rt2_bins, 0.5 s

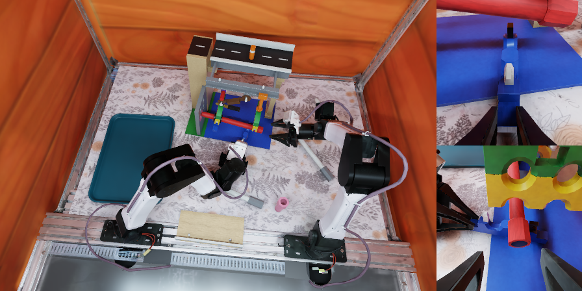R 392 -158 99, 16 93 -34, 99 -14 8, 49. L 339 -40 26, 90 -28 -34, -29 -96 0, 17. Camera -135 19 940, 47 2 -88, 8 -100 2

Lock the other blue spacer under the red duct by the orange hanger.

0 132 133 123 130 130 130 117 128 128 128 128 128 128 255
